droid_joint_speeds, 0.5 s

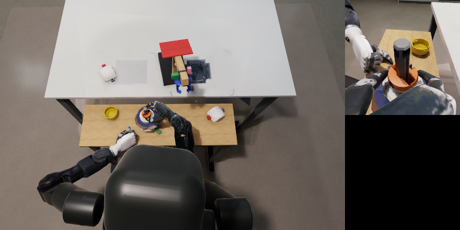R joints -25 16 3 9 -49 14 44, 433 106 43, -14 86 -49, 99 16 1, 46, tips -1 83 170, 6 146 175, -6 102 117, -26 105 118, -44 107 116. L joints -12 45 -57 -1 129 12 5, 379 202 -79, 87 6 -49, 7 -100 0, 28, tips -6 80 181, -5 131 185, 9 98 122, 27 101 123, 45 104 119. Camera 12 -37 1085, 37 1 -93, 4 -100 0

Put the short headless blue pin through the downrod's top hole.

[0.00, 0.00, 0.00, 0.00, 0.00, 0.00, 0.00, 0.60, 0.000, 0.000, 0.000, 0.000, 0.000, 0.000, 0.000, 0.000, 0.000, 0.000, 0.000, 0.000, 0.000, 0.000, 0.000, 0.05, -0.04, 0.10, 0.03, 0.04, -0.05, 0.07, 0.72, 0.000, 0.000, 0.000, 0.000, 0.000, 0.000, 0.000, 0.000, 0.000, 0.000, 0.000, 0.000, 0.000, 0.000, 0.000]
